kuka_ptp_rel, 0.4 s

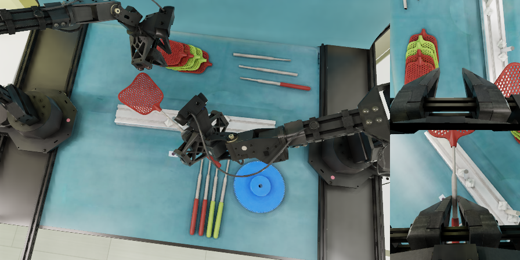R joints 14 9 19 -43 39 79, -24 10 139, 31 56 -77, 82 -57 -9, 8. L joints 38 -2 26 -34 45 64, 186 91 160, -6 -56 -83, -99 10 0, 34. Camera -239 -27 897, 29 2 -96, 11 -99 1

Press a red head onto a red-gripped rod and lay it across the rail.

R: PTP_REL {A1 1.17, A2 6.25, A3 -8.17, A4 -1.64, A5 6.56, A6 7.68}
R: GRIP(0.0)
L: PTP_REL {A1 7.28, A2 4.27, A3 -2.75, A4 -2.88, A5 3.06, A6 9.18}
L: GRIP(35.1)
